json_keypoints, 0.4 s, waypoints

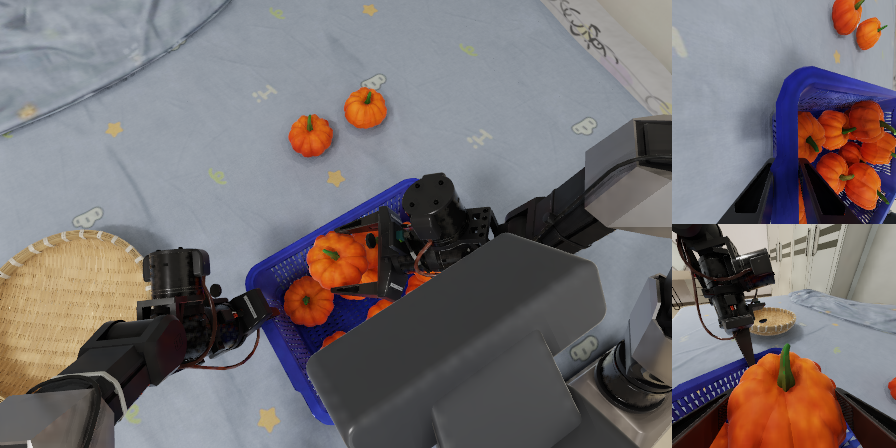R 319 -55 166, 49 67 -55, 81 -58 1, 77. L 324 72 90, -3 -54 -84, -3 -84 54, 17. Camera 176 46 747, 31 -20 -93, -54 -84 0
{"right": {"points": [260.4, -136.1, 232.2, 279.8, -26.9, 165.3, 358.8, -83.8, 166.3]}, "left": {"points": [327.1, 137.5, 190.7, 323.0, 56.9, 100.1, 324.2, 87.8, 80.0]}}

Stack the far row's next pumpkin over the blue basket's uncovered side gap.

{"right": {"points": [223.8, -88.9, 213.4, 253.9, 10.6, 147.0, 301.6, -19.9, 147.1]}, "left": {"points": [327.0, 137.5, 190.7, 323.4, 63.9, 95.5, 324.0, 80.6, 84.6]}}
